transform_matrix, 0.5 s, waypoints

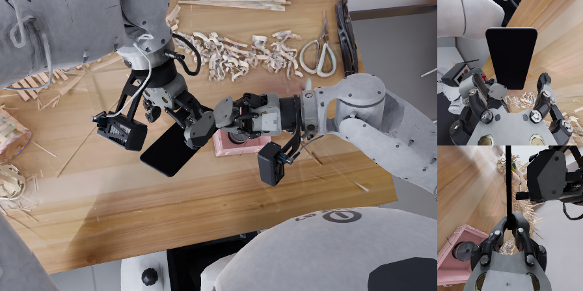R 304 40 164, 11 94 -31, 59 19 78, 10. L 292 110 185, -61 -23 -76, 52 61 -60, 104. Camera 170 173 844, 13 -18 -97, -17 -97 16
right matrix: -0.797 0.594 0.108 0.304 0.268 0.189 0.945 0.040 0.541 0.782 -0.310 0.164; gripper: 0.010
left matrix: -0.596 0.516 -0.615 0.292 0.760 0.609 -0.226 0.110 0.258 -0.602 -0.756 0.185; gripper: 0.104

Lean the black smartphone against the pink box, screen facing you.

right matrix: -0.601 0.791 0.115 0.285 0.429 0.198 0.881 0.004 0.674 0.579 -0.458 0.172; gripper: 0.000
left matrix: -0.753 0.255 -0.606 0.317 0.553 0.744 -0.375 0.121 0.355 -0.618 -0.701 0.219
